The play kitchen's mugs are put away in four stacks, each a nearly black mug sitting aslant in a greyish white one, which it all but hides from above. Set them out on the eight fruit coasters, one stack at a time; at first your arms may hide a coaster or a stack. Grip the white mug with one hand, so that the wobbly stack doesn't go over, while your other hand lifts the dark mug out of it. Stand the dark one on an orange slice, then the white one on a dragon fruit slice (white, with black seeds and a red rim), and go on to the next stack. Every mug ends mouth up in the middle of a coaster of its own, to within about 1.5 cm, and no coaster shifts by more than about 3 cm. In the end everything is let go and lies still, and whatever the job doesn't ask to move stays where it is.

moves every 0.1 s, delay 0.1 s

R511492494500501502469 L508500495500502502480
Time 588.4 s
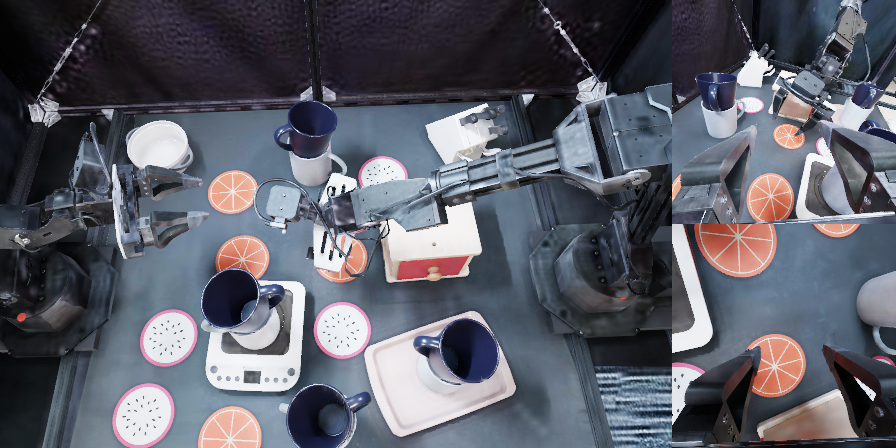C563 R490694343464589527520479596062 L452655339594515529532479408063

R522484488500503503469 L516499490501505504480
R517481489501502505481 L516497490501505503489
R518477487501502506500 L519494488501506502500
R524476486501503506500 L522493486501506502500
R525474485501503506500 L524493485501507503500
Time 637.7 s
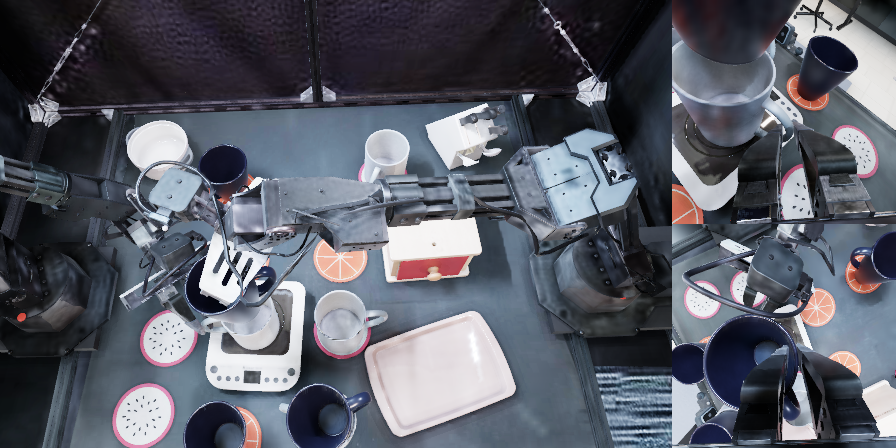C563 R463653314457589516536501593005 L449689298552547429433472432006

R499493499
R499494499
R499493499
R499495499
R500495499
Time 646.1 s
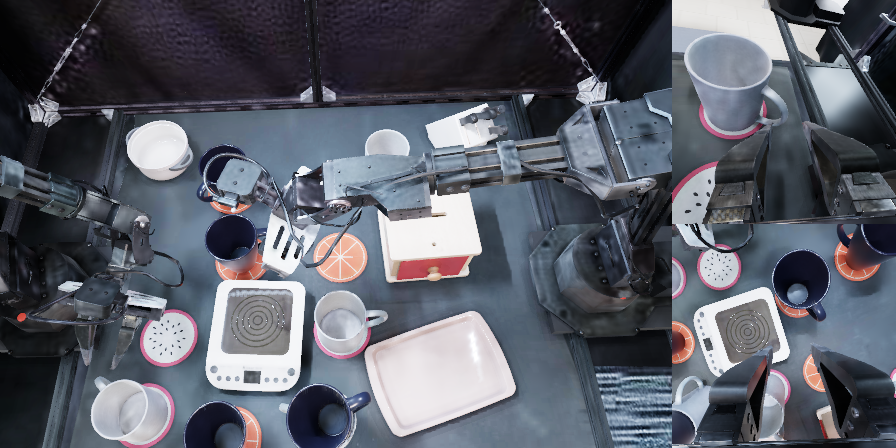C563 R476668325455589510530504595037 L408692287476546415405472511029

R515489457498496494500 L530493516501493499500
R509490470499497497500 L524496509501495499500
R508491471499497497500 L530498504501493499500
R510491470499498496500 L538498501501490499500
R509491472499498497500 L534499500501491499500
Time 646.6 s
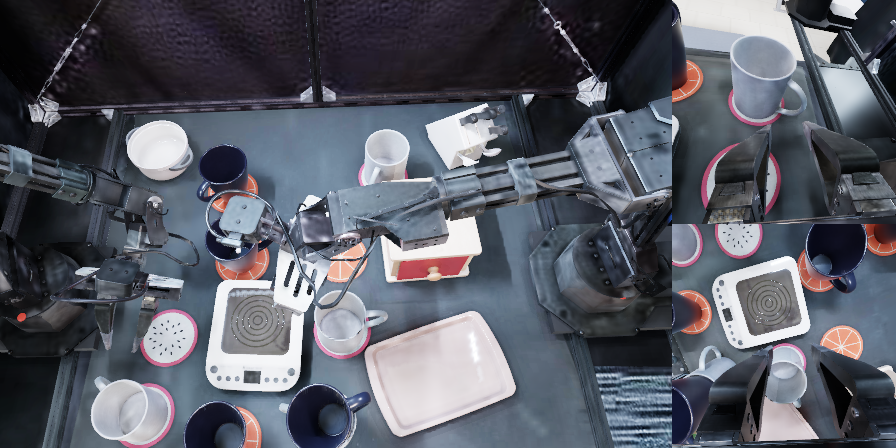C563 R482666311464593507526502597037 L419690291485547413404473502029

R509493469499497497500 L536500497501491499500
R509494470499497496500 L541500495501490499500
R509494471499497496500 L541500494501490499500
R509496469499497496500 L543500493501490499500
R510499469499497495500 L545500493501489499500
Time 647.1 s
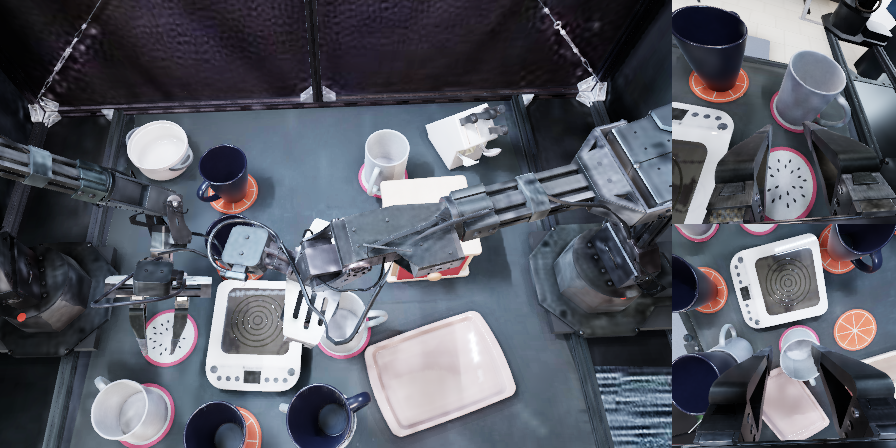C563 R487663301468595505523502597037 L433690289496547412404474490029

R510500470499497495500 L546500493501488499500
R509502470499497495500 L547500492501488498500
R509503470499498495500 L548499492501488498500
R510502470499498495500 L547499491501488498500
R510502471500497495500 L547499491501488498500
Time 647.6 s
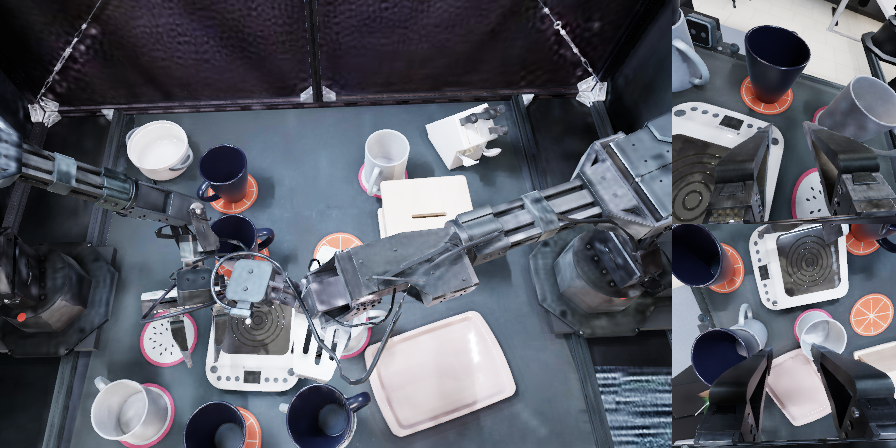C563 R491662290474597503520503598037 L450690285511547412407474475029

R509502472500497495500 L546499491500488498500
R508503475500498495500 L541498492500489498500
R506503481499498496500 L532497495500492499500
R505503484500498497500 L527497496500494499500
R503503486 L525497497501494498500
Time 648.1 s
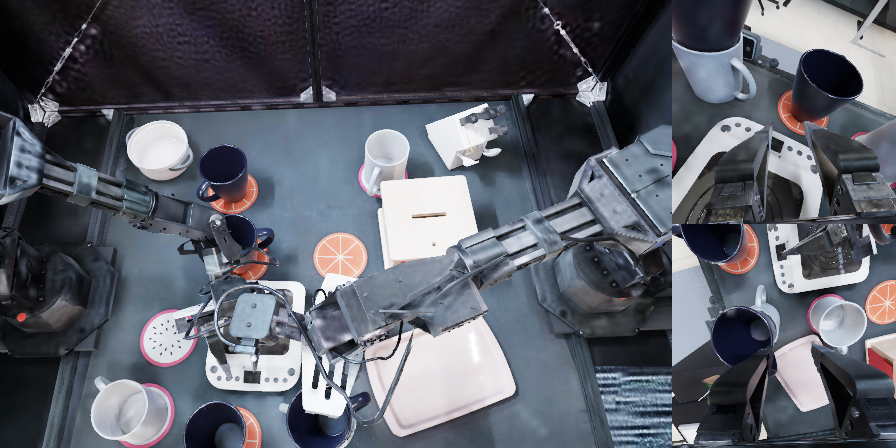C563 R495661282479598501517502599037 L465691282523547415411475462029

R504503486500499498500 L523496497501494498500
R503504487 L520496497501496498500
R502504489 L519495499500496498500
R502502489500499498500 L517495499500496498500
R502503490 L516495499500496498500
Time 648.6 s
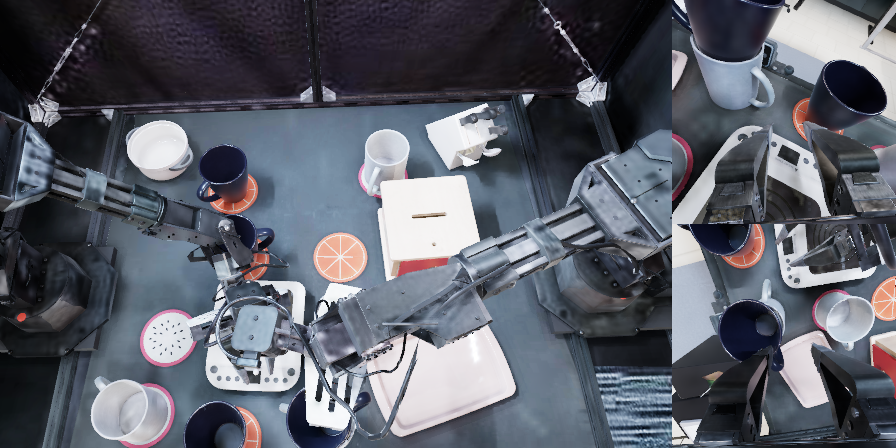C563 R496661279481598501516502599037 L471692281528547416413475457029

R503503489 L516496498500497499500
R503504490 L515495498500497499500
R502503491 L513495499
R501503493 L510494500
R500503495 L508494501
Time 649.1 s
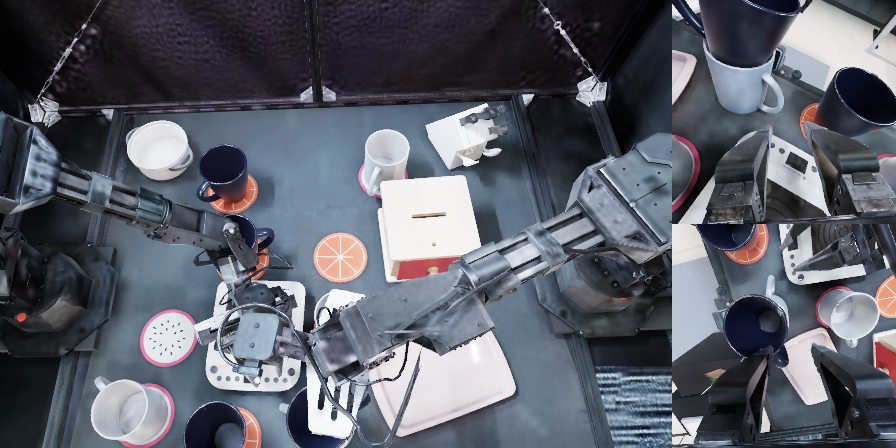C563 R497661277482598501516502599037 L474692280530547417415475455029

R500504495 L508494501
R500504495 L507495501
R501503496 L508494501
R500501497 L506495501
L504497500
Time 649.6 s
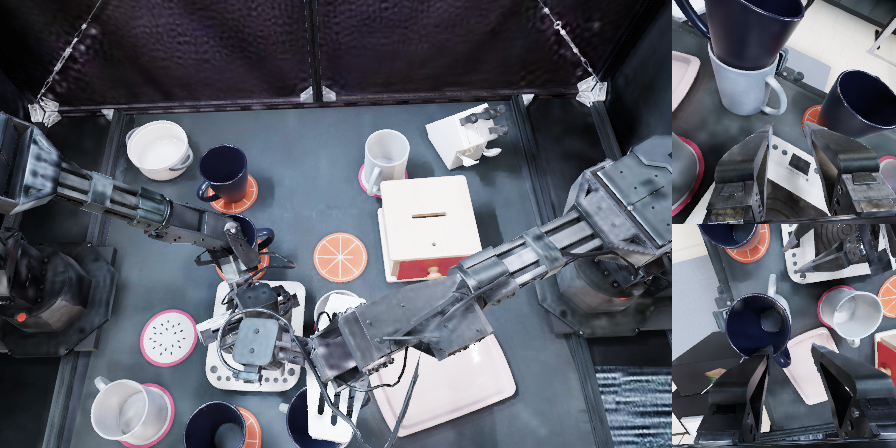C563 R497662276482598501516502599037 L475691280531547417415475454029

L502498500
L501498500
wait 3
R498512500500499499500 L503504491
R496523500 L507508481500498500500
R496527501 L507511477
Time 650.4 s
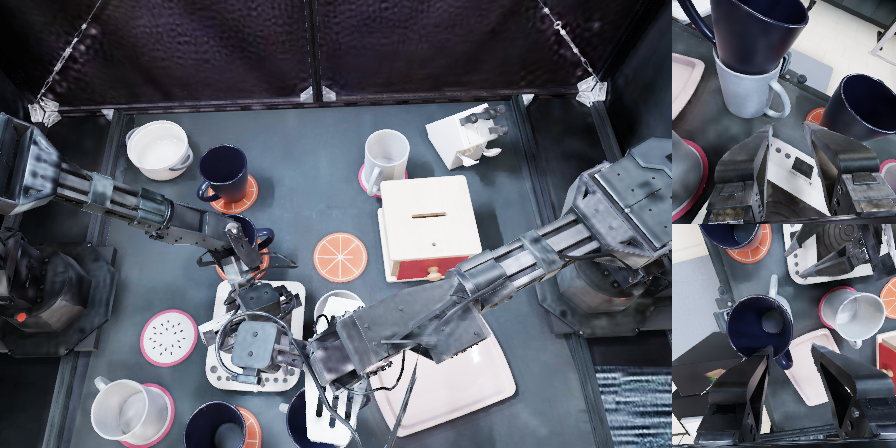C563 R496664275482598501515502599037 L477691278533546418415476452029

R497525502499500499500 L505514479
R499521502 L505514485
R498519503 L505513487
R498517504 L504511488
R499516505 L503510490
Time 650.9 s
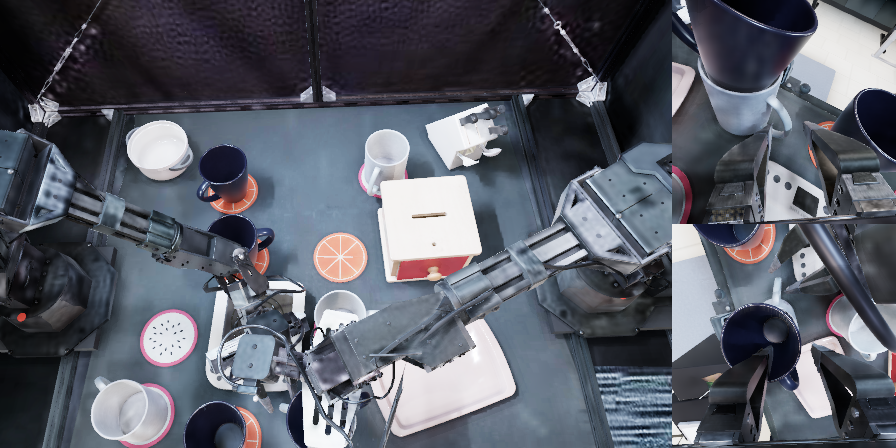C563 R495672274482598500514503599037 L480695270534546418416476452029

R499511506500501499491 L501508494501501500492
R501507505500501499491 L500507498501500500492
R501505505500501499494 L500505500500500500495
R501504505 L499505500
R501503505 L499505500
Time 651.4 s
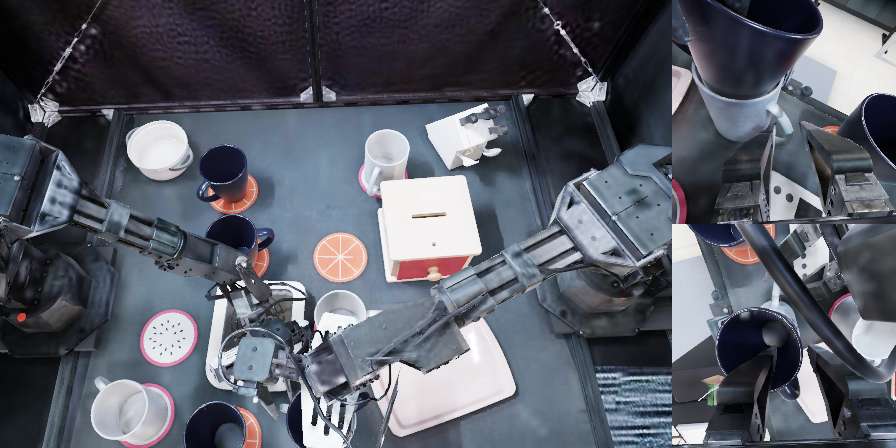C563 R495674274482598500515503599030 L481695269534546418416476451022

R501503505 L498505500
R500502505500500500471 L499503500500501500478
R500501503500500500471 L499502500500501500478
R500500501500500500484 L499501500500500500490
R501499499500500500493 L500501500500500500494
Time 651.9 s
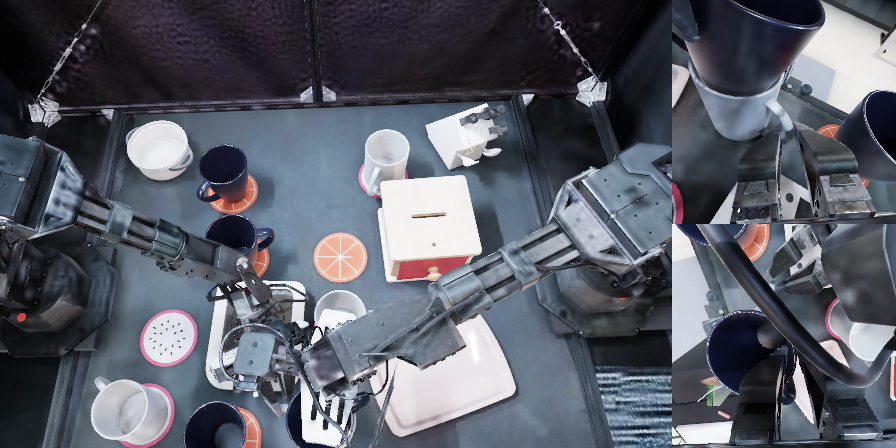C563 R495676276483599500516503599007 L480696269533546418416476452007

R501499499500499500493 L500501501500500500494
R500499499500500500493 L499500500500500500494
R500497499
R500495499
R499488499
R498482499
R496474498
R495472497
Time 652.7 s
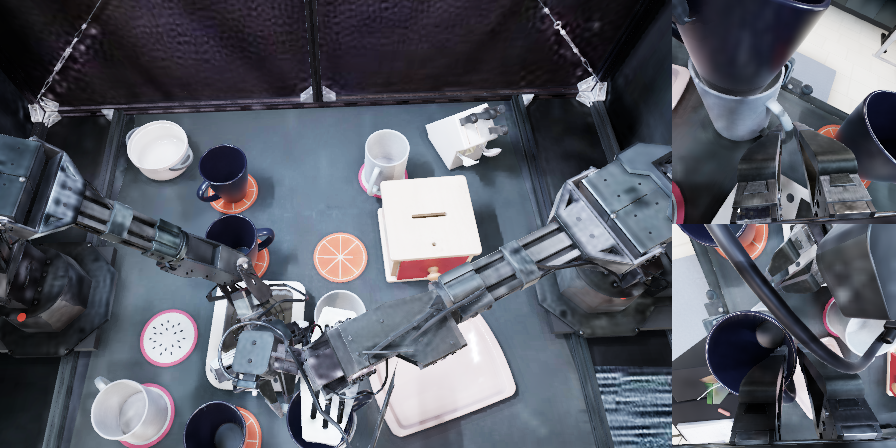C563 R495672276484599501516502599007 L480696269534546418416476452007

R495473497
R495478498
R496482498
R496484498
R496486498
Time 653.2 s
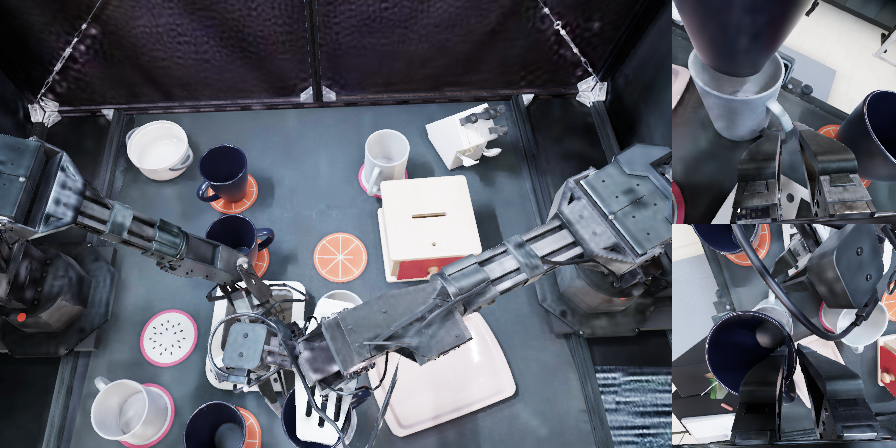C563 R494664276484599501516502599007 L480696269534546418416476452007

R496487498
R496488498
R496487498
R496490498
R496492498
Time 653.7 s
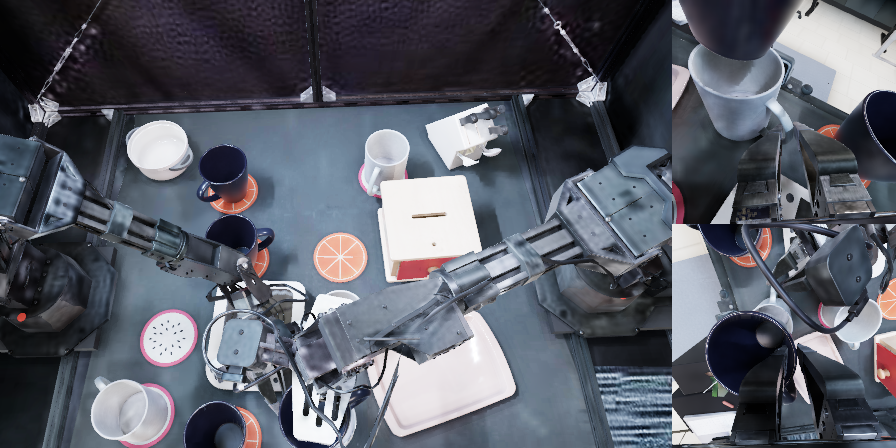C563 R494660275484599501516502599007 L480696269534546418416476452007

R497495498
R497495498
R497496498
R497496498
R498496499
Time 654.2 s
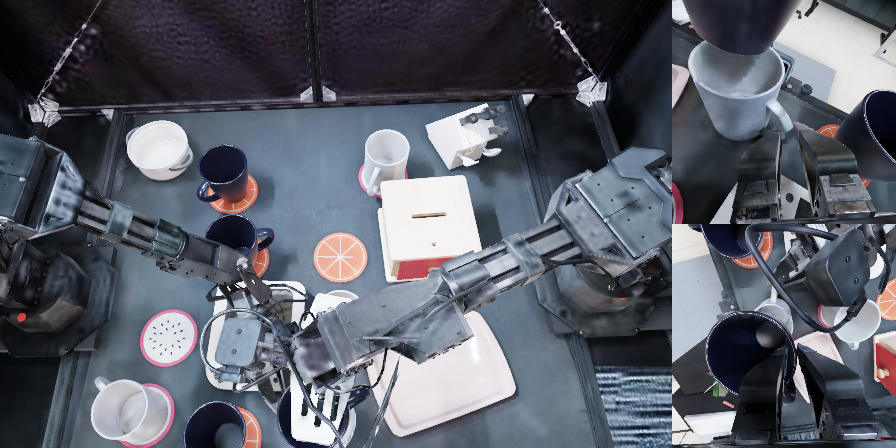C563 R493660275484599501516502599007 L480696269533546418416476452007

R499498499
hold
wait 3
R507497509500496501494
R514494518499492501494
R520490529498490502494 L500494500
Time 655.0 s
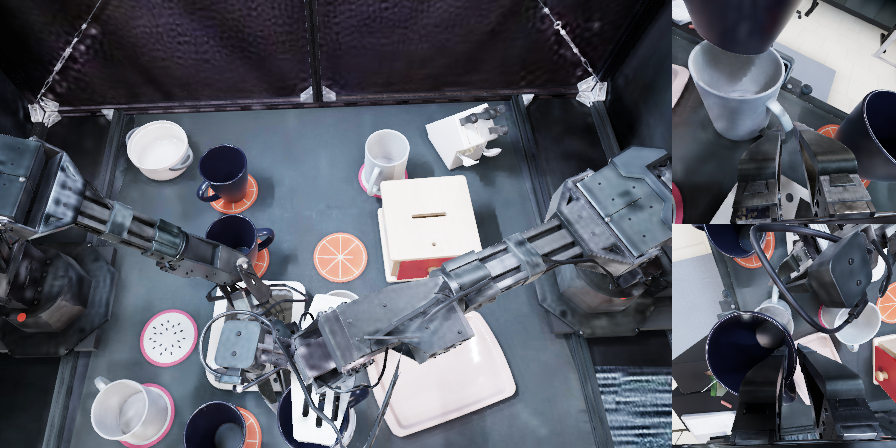C563 R495660276484599499510502600007 L480696269533546418416476452007

R522484538497491503494 L500488500
R515488530498495503494 L501487500
R513491531498495503494 L502478499
R514494533498492503494 L504469499
R512493530498493503494 L505468499500500496494
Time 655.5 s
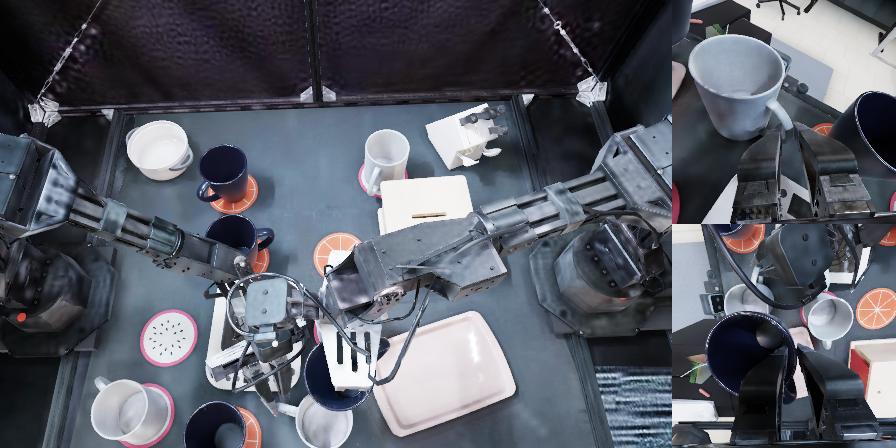C563 R501657289481598494495505600007 L479693269532548418417473452007

R508496535498495502494 L498470506499502496494
R507497538498494502494 L492471513499504496494
R506498535498495502494 L491473516499504496494
R504500538498496503494 L487478523499504497494
R502502538498495503494 L481480527499505497494
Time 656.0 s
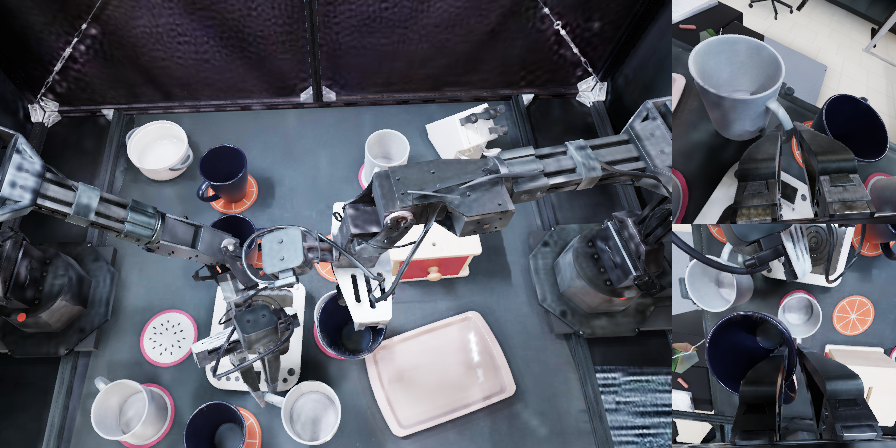C563 R502656304478597490484507599007 L473686273527548417413475457007

R502502536498495502494 L479482527498505498494
R500504536498496502494 L478483528498506497494
R500505535498496502494 L475486528499507497494
R500506535498496502494 L473487529499508497494
R501505525 L483489520499505497494
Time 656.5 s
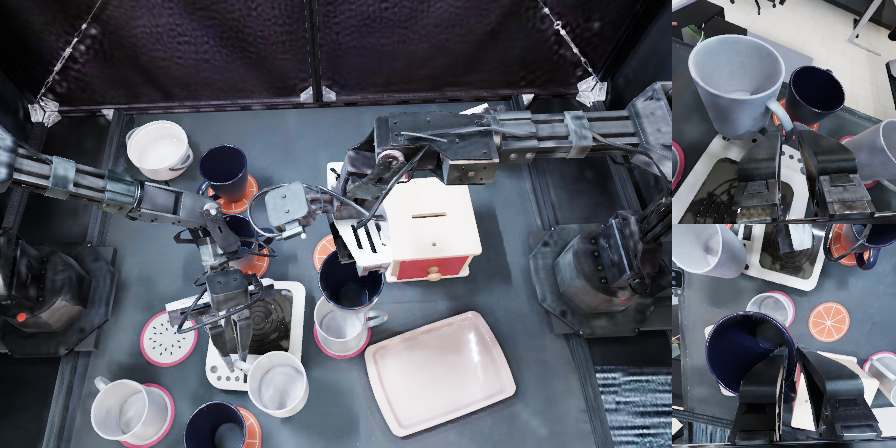C563 R501658318476596486475508597007 L462682283519548414410474465007

R500507524498498501494 L482491519498506497494
R498511525498496501494 L476492521499507497494
R497515530498496501494 L471492525498508498494
R499514524 L482492518499505498494
R499518521498499499494 L480493517498506498494
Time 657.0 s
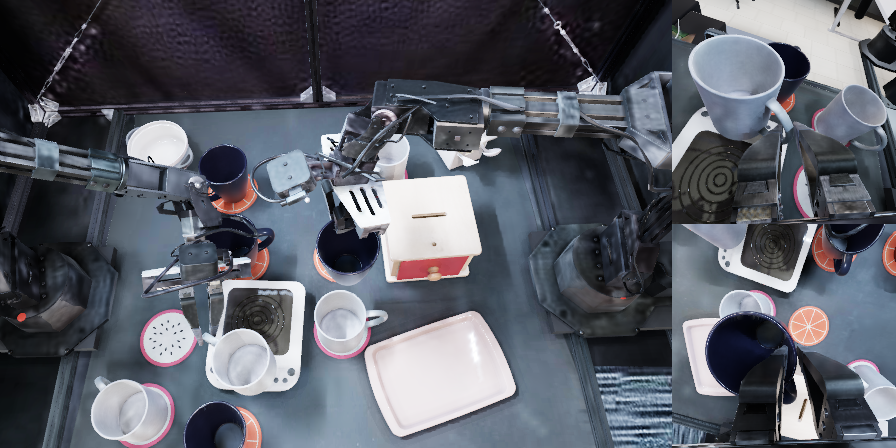C563 R499660331473595484469507595007 L450681293509548413406474476007

R497522520498497499494 L474495518498509497494
R496526524498497499494 L468495523498510498494
R499520519 L479496517499506498494
R499521516498499499494 L478496515498506498494
R498525516 L473498516498508498494
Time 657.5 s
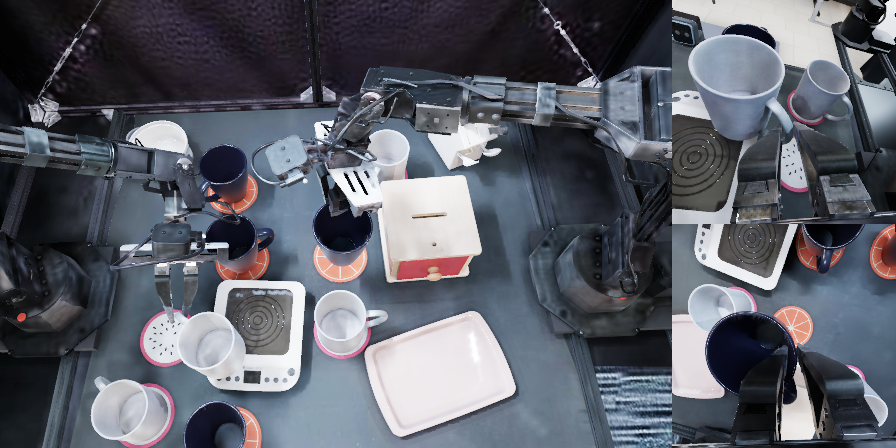C563 R497665339473595482464507593007 L439681300499548412404475488007

R498530517498498499494 L467498521498509499494
R500522515 L478498514498505499494
R500524512498500499494 L478499514498506499494
R500528510498499499494 L473501515498508499494
R500530510498499499494 L471502517498508499494
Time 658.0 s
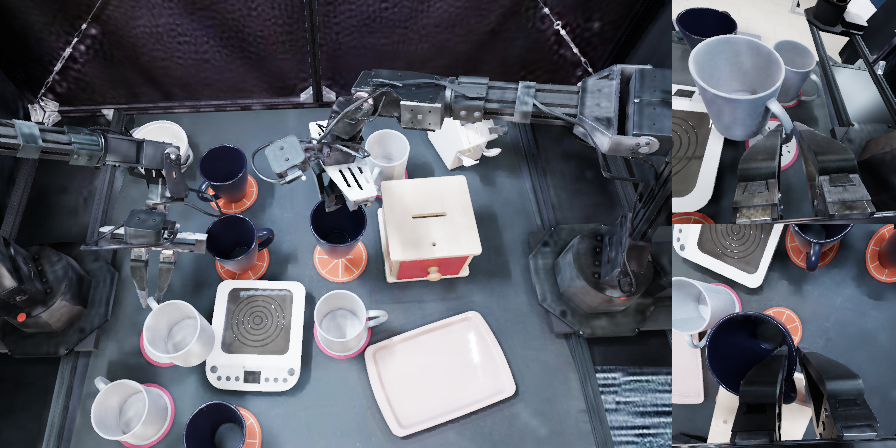C563 R495673344473594481460506591007 L427682306488548413403475500007

R502530507497500498494 L474504514498506499494
R503528503498501498494 L479505511498505499494
R503526500498501498494 L483505509498504500494
R503522499 L487504507497503500494
R504516499498501498494 L492502504497502500494
